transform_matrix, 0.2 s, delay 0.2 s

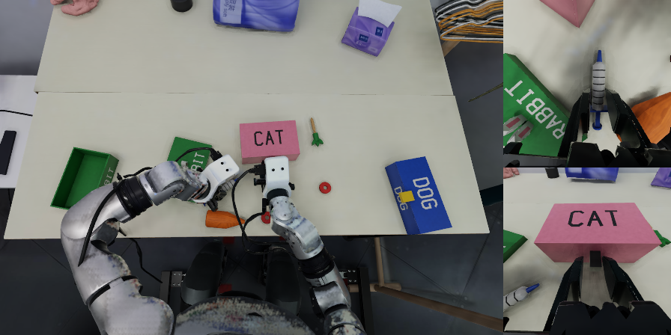R 353 5 31, 80 25 -54, 29 -96 -2, 27. L 264 114 14, 18 -31 -93, -66 -74 12, 21. Camera 146 34 691, 27 2 -96, 19 -98 3
right matrix: 0.520 0.287 0.805 0.353 0.142 -0.958 0.250 0.005 0.842 -0.015 -0.539 0.031; gripper: 0.027
left matrix: 0.725 -0.665 0.181 0.264 -0.598 -0.738 -0.313 0.114 0.342 0.119 -0.932 0.014; gripper: 0.021

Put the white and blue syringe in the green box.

right matrix: 0.504 0.283 0.816 0.357 0.139 -0.959 0.246 0.004 0.852 -0.011 -0.523 0.036; gripper: 0.028
left matrix: 0.725 -0.664 0.182 0.264 -0.598 -0.738 -0.312 0.115 0.341 0.118 -0.932 0.014; gripper: 0.000
